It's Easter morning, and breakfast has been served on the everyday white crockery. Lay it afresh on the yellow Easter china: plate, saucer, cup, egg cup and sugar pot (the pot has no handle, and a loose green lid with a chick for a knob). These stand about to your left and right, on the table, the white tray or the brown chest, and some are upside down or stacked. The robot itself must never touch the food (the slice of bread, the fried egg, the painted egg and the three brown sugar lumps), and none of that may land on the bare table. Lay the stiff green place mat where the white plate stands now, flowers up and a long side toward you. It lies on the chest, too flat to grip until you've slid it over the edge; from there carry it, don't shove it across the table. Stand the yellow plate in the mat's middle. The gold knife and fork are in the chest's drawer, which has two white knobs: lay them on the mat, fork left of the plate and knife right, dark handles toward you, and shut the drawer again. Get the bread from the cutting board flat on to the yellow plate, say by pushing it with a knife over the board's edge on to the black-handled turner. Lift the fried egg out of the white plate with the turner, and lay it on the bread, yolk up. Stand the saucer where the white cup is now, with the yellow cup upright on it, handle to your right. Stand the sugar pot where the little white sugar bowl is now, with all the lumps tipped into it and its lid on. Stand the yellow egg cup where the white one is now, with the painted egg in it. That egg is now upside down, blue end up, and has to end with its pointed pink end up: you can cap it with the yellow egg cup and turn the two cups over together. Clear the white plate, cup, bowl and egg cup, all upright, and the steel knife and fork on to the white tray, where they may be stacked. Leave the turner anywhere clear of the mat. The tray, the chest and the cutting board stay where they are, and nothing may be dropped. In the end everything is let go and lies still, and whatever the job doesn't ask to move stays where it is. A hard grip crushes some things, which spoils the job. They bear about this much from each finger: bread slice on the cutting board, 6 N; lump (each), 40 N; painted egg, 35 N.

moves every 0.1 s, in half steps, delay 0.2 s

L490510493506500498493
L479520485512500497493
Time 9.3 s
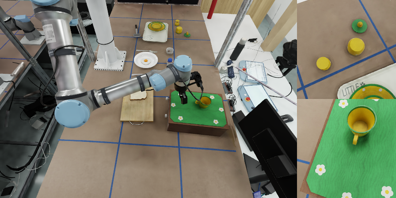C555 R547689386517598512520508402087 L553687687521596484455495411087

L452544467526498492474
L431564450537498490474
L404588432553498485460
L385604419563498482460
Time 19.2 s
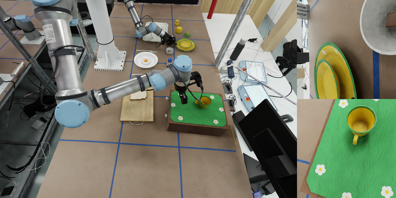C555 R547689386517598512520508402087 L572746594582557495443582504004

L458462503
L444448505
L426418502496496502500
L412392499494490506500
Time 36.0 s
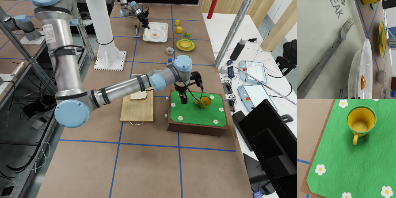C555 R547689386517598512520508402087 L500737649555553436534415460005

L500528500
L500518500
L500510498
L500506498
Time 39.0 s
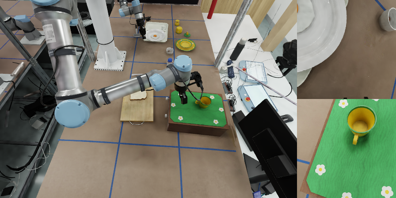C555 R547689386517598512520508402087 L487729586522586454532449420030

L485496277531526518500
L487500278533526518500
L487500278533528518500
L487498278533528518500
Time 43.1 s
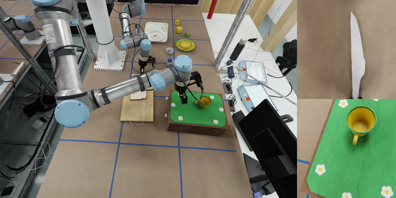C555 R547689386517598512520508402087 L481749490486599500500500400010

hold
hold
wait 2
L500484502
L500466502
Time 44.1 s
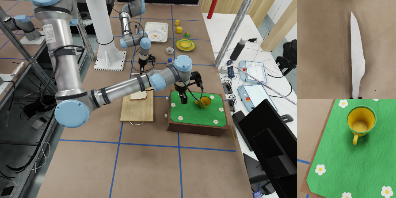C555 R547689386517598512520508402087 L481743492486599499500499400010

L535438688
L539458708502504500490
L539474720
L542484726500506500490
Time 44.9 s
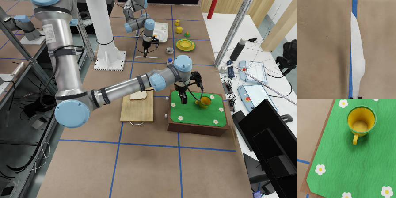C555 R547689386517598512520508402087 L490732537486599500498500400010

L540498730500504500490
L540498728
L542498730500506500490
L542498728
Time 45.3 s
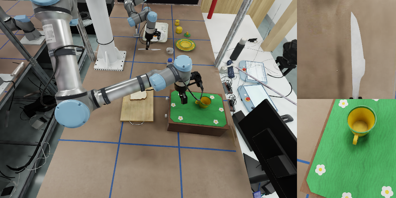C555 R547689386517598512520508402087 L495732565486599501496500400010

L542498728
L540498728500504500490
L540498728500504500490
L540498728500506500490
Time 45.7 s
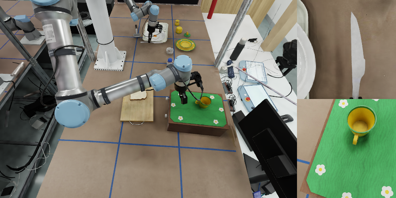C555 R547689386517598512520508402087 L500732592486599501494500400010

L540498730
L540498730
L540498730498504500490
L540500730
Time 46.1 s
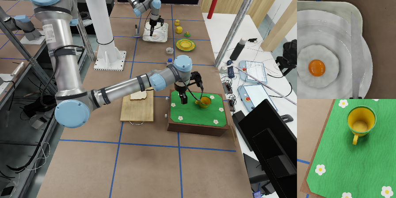C555 R547689386517598512520508402087 L505732620486599501492500400010

L540502730498504500490
L540506732
L537526718500504500490
L534546702
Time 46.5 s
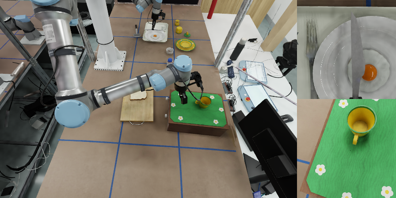C555 R547689386517598512520508402087 L510732647486599501491500400010

L523574651
L514594601
L508588560
L504578532
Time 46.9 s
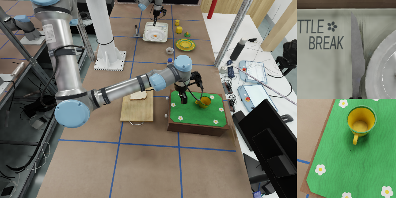C555 R547689386517598512520508402087 L514738668486599501489500401010

L501556516
L500536508
L500520504
L500510502
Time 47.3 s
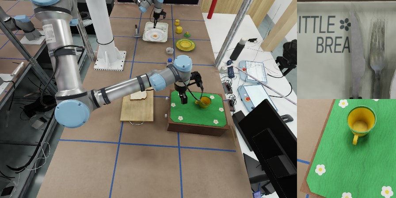C555 R547689386517598512520508402087 L515746672486599501489500401010

L500506502
L500504502
hold
hold
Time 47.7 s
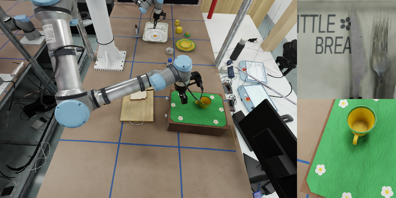C555 R547689386517598512520508402087 L515748672486599501489500401010

hold
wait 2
L500498500500502500515
L500498500500502500515
L500498500500502500515
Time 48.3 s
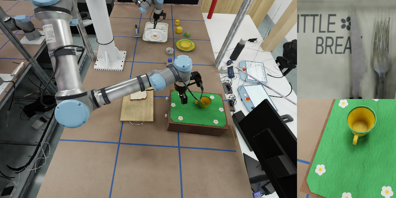C555 R547689386517598512520508402087 L515748673486599501489500401010

L500498500500502500515
L502482500500500500507
L504466500
L511428491
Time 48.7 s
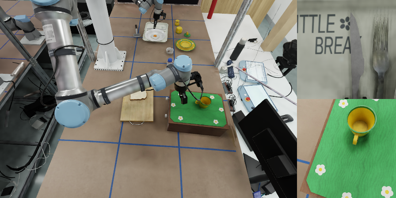C555 R547689386517598512520508402087 L515748672486599501488500401025

L517396481
L522400431498500498508
L525414382498498498508
L528438338496498496508
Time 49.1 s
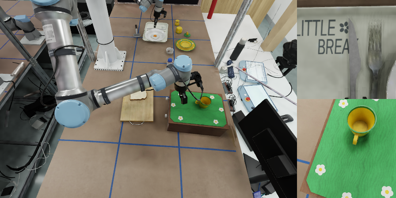C555 R547689386517598512520508402087 L516739671486599501489500401025

L529458308496498496508
L528470292494498496500
L527478284494498496500
L527480280494498496500
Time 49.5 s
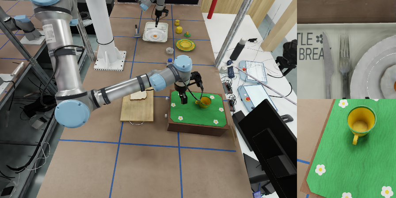C555 R547689386517598512520508402087 L520731651487599500489498401033

L527482278494498496500
L527484278494498494500
L527486280496498496500
L527486280496498494500
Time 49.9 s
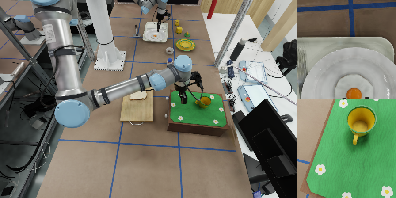C555 R547689386517598512520508402087 L523729625489599497489496401033

L527486280496498496500
L527486278496498496500
L527486278494498496500
L527484278494496496500
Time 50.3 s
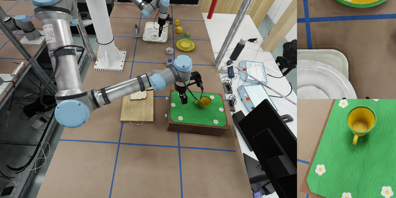C555 R547689386517598512520508402087 L527727599491599495490494401033

L527484278494496496500
L527484278496496496500
L527484278496498496500
L527484278496498496500
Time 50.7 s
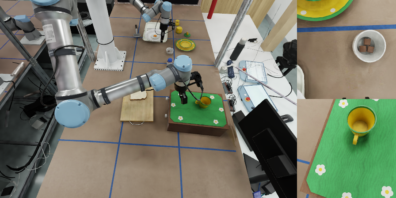C555 R547689386517598512520508402087 L530725572493599492491492401033

L527484278496498494500
L527484278494498494500
L527484276494498494500
L527484276494498496500
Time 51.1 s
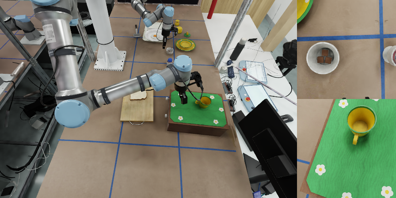C555 R547689386517598512520508402087 L534723546495599491491490401033

L527484276494498496500
L525484290494498496500
L522486302496498496500
L516488341
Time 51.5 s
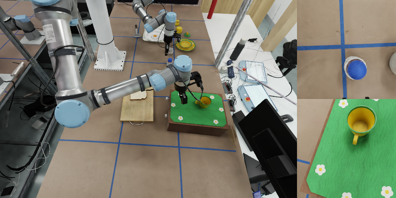C555 R547689386517598512520508402087 L538721519497599488492488401033

L512490373
L507494417
L503496450
L500498472
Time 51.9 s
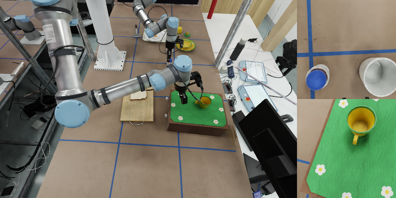C555 R547689386517598512520508402087 L540720501499599487492487401033

L499500484
L497502490
L498502494
L498502496
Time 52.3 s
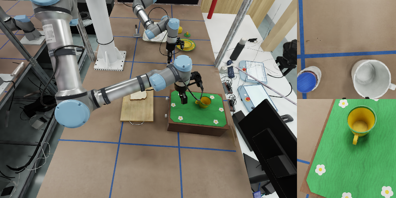C555 R547689386517598512520508402087 L540719498499599487492487401033

hold
hold
hold
hold
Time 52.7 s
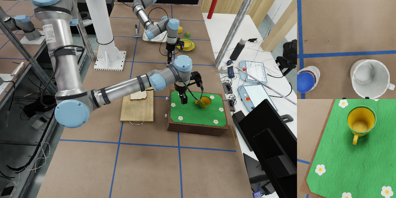C555 R547689386517598512520508402087 L540720497499599487492487401033

hold
L508516500498500500500
L514532497
L524560495498498500500
L529580490
L525586488
L519588489
L511578489
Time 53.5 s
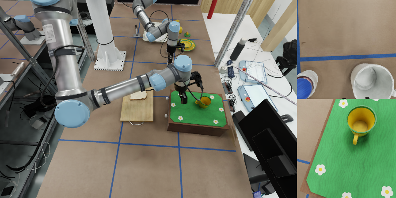C555 R547689386517598512520508402087 L543727496499599486493486401033

L508568492
L504548494
L502530496
L500516498500500498466
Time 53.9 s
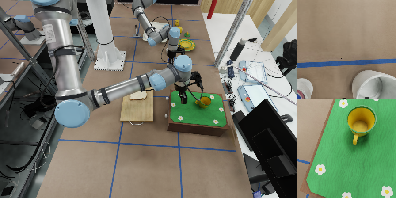C555 R547689386517598512520508402087 L544736495499599486493486401033

L500508498500500498466
L500502498500500498466
hold
L500502500500500500481
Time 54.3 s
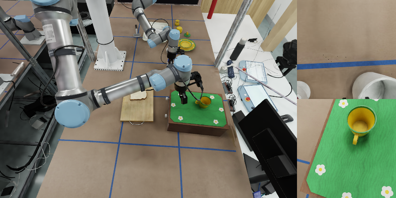C555 R547689386517598512520508402087 L544738495499599486493486401019

L500500502500500500492
L500500502500500500492
L500482502500500500492
L500464502
L500420504
L502382506
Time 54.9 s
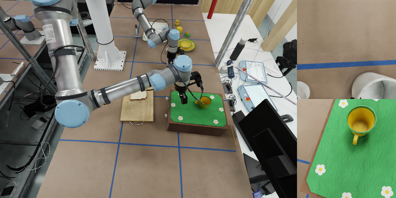C555 R547689386517598512520508402087 L544738495500599486493486401007

L504354538
L502338568
L499368620
L498400664
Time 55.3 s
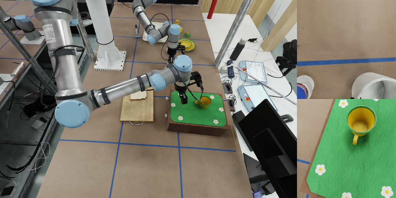C555 R547689386517598512520508402087 L544724496499599486493486401008

L496440699500498500492
L495470717
L494488727
L494498731
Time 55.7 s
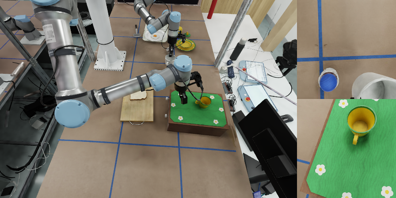C555 R547689386517598512520508402087 L544713516500599486493486401008

L492504735
L492506735
L492506735
L492506735
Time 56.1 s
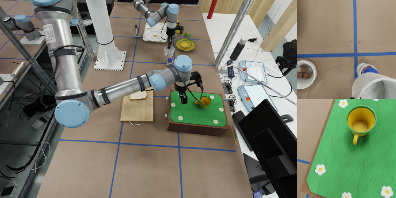C555 R547689386517598512520508402087 L543713544500599486494486401008

L492506733
L492506733500498502492
L492508733
L492508731
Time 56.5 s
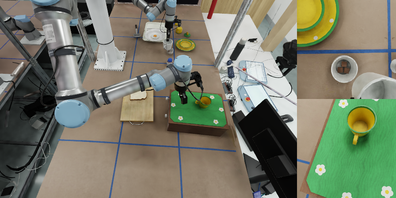C555 R547689386517598512520508402087 L542715572499599486494486401007

L492508731
L492508731
L492506733
L492506733
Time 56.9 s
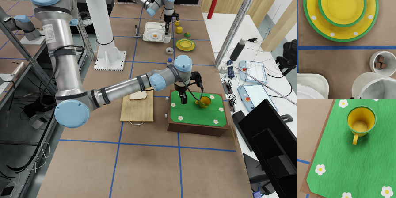C555 R547689386517598512520508402087 L541716600499599486495486401007

L492506733
L492508733
L492508731
L490508731
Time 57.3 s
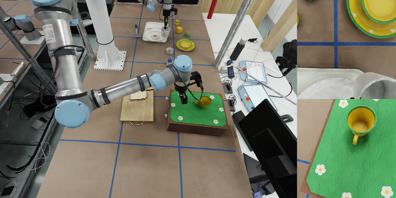C555 R547689386517598512520508402087 L540718628499599486495486401007

L490510733
L490512735
L490514735500498500492
L490516733
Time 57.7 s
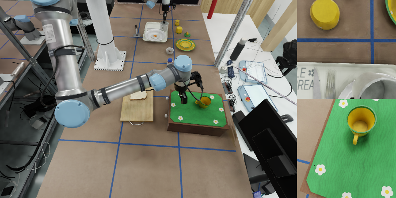C555 R547689386517598512520508402087 L539719656499599486495486401007

L491538717
L492560699
L493582647
L494600599
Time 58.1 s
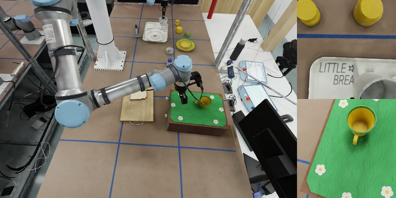C555 R547689386517598512520508402087 L538722683499599486495486401007

L495590556
L498578528
L499554512
L500532506
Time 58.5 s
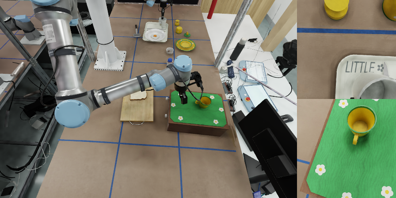C555 R547689386517598512520508402087 L538733694499599486496486401007

L500518502
L502508500
hold
hold
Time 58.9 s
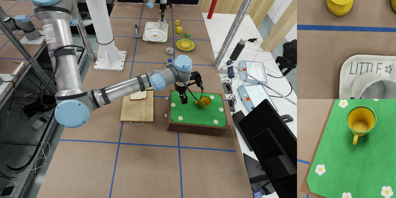C555 R547689386517598512520508402087 L537737695499599486496486401007

hold
hold
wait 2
L500500502500500500522
L500498502500500500522
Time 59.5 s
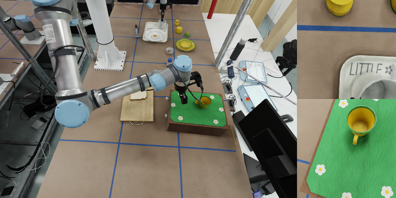C555 R547689386517598512520508402087 L538737695499599486496486401007

L500500502500500500522
L500498502500500500522
L500482504500500500511
L500466506
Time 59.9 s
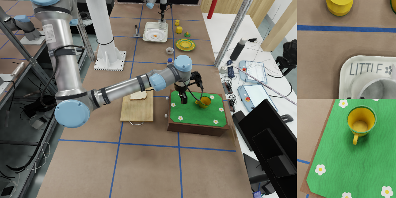C555 R547689386517598512520508402087 L538737695499599486496486401030

L507436486504510494500
L516410465509522487500
L533422414519544475490
L548440371528566464490
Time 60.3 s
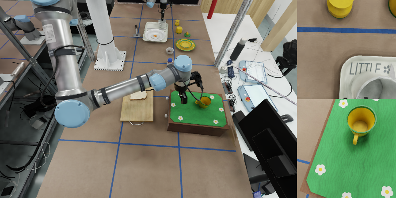C555 R547689386517598512520508402087 L538732694500599487493487401029

L560468332533582456490
L567488308537592450490
L572502293539596448500
L573510287541598445500
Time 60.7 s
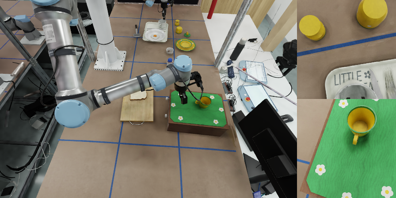C555 R547689386517598512520508402087 L545726679513599497465501406019

R516500501500506502500 L573514283541600445500
R532500502498510504500 L573514281541600445500
R571500508497522510500 L573516279541600445500
R605498510495534514500 L571516279541600445500
